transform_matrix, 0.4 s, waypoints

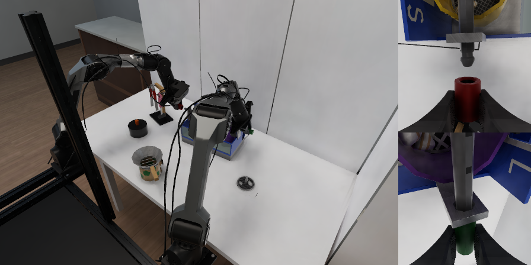R 489 -195 142, 38 -24 -89, 92 11 36, 20. L 451 142 139, 22 -14 -97, -97 -9 -21, 24. Camera -252 -534 764, 61 48 -63, 62 -78 0
right matrix: -0.012 0.925 0.380 0.489 0.965 0.110 -0.236 -0.195 -0.261 0.364 -0.894 0.142; gripper: 0.020
left matrix: 0.058 -0.973 0.221 0.451 -0.986 -0.090 -0.137 0.142 0.153 -0.210 -0.965 0.139; gripper: 0.024

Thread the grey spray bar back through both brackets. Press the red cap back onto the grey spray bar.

right gripper: 0.000
left matrix: 0.067 -0.972 0.223 0.450 -0.985 -0.100 -0.143 0.131 0.162 -0.210 -0.964 0.139; gripper: 0.000
